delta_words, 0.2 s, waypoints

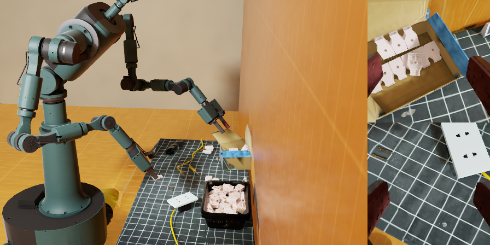R -123 761 1510, 54 82 19, 32 0 -95, 60. L 195 722 1897, 62 73 -30, -43 0 -90, 60. Camera 910, 0 34 94, 100 0 0

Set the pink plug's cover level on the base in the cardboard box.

R right 0 tipaway 0 close 1 L left 1 down 4 away 2 tipaway 0 close 1
